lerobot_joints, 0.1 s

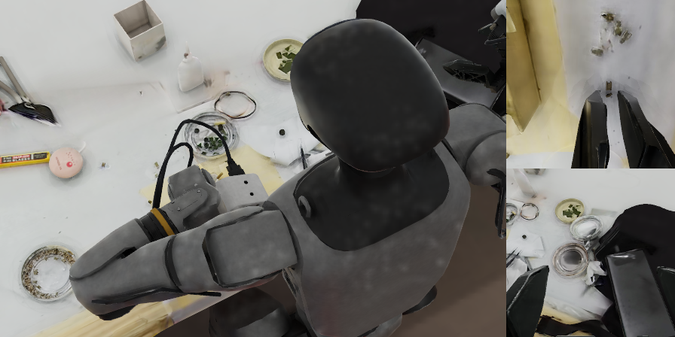R joints 23 -34 -68 -45 17 68 82, 162 -280 192, 74 32 -59, 35 -93 -6, 82. L joints -33 60 -67 -50 16 79 -63, 141 125 13, -2 -11 -99, -100 4 1, 11. Camera -257 262 1068, 40 -20 -89, -45 -89 0
{"right_j1.pos": 22.6, "right_j2.pos": -34.2, "right_j3.pos": -67.7, "right_j4.pos": -44.8, "right_j5.pos": 16.7, "right_j6.pos": 68.3, "right_j7.pos": 81.9, "right_grip.pos": 100, "left_j1.pos": -32.7, "left_j2.pos": 60.1, "left_j3.pos": -66.6, "left_j4.pos": -50.5, "left_j5.pos": 16.4, "left_j6.pos": 79.0, "left_j7.pos": -62.7, "left_grip.pos": 14}

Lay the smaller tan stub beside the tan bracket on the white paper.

{"right_j1.pos": 22.6, "right_j2.pos": -34.2, "right_j3.pos": -67.7, "right_j4.pos": -44.8, "right_j5.pos": 16.7, "right_j6.pos": 68.3, "right_j7.pos": 81.9, "right_grip.pos": 100, "left_j1.pos": -35.7, "left_j2.pos": 63.4, "left_j3.pos": -64.5, "left_j4.pos": -55.6, "left_j5.pos": 15.4, "left_j6.pos": 81.6, "left_j7.pos": -67.2, "left_grip.pos": 13}
